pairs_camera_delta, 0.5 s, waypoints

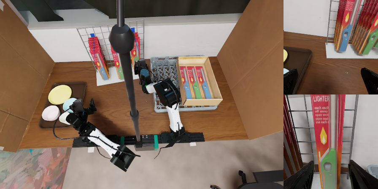R -22 -247 1020, -22 -88 42, 97 -19 11, 49. L -365 43 872, -10 -79 60, 99 -16 -6, 91. Camera 976, -1 -49 -87

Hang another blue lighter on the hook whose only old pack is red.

R: position x=+187 y=+87 z=-43 rotation rx=-17.5 ry=+11.3 rz=+1.7 grip=+1 | L: rotation rx=-0.1 ry=+0.1 rz=+0.1
